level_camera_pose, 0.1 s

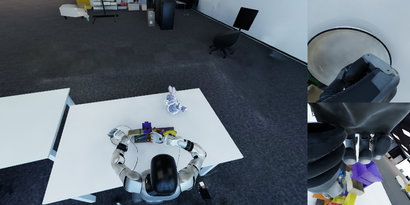R 30 857 428, 1 84 55, 100 2 -4, 24, tips 6 -78 134, 6 -115 133, 13 -77 86, 27 -80 86, 39 -82 70. L -280 960 492, 15 96 22, -86 1 51, 11, tips 10 80 131, 5 104 130, 10 78 86, 25 81 82, 38 84 71. Camera 1011, 1 75 66, 100 -2 0
R508714357501584555600502496024t500500500i500500500m500500500r500500500l500500500 L430740373515596522414501551011t500500500i500500500m500500500r500500500l500500500

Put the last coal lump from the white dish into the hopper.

R508714357501584555600502496027 L437730376523596517422507563000
